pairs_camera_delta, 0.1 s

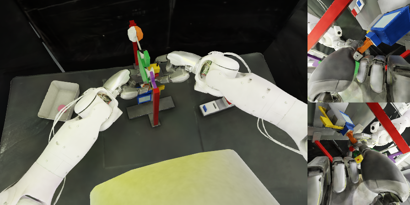R 9 -94 698, -73 42 54, 20 89 -41, 12, tips -45 -86 194, -43 -105 195, -27 -77 97, -7 -79 92, 11 -86 82. L -25 -68 724, 81 6 59, -29 -83 48, 14, tips -44 82 192, -46 104 192, -27 78 98, -6 80 93, 13 86 84. Camera 800, 0 -42 -91

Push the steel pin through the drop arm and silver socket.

R: position x=-2 y=+1 z=+0 rotation rx=+0.0 ry=+0.0 rz=-0.2 grip=-12 thumb thumb_x=+0 thumb_y=+0 thumb_z=+0 ring ring_x=+0 ring_y=+0 ring_z=+0 | L: position x=+0 y=+0 z=+0 rotation rx=+0.0 ry=+0.0 rz=+0.1 grip=-14 thumb thumb_x=+0 thumb_y=+0 thumb_z=+0 index index_x=+0 index_y=+0 index_z=+0 ring ring_x=+0 ring_y=+0 ring_z=+0
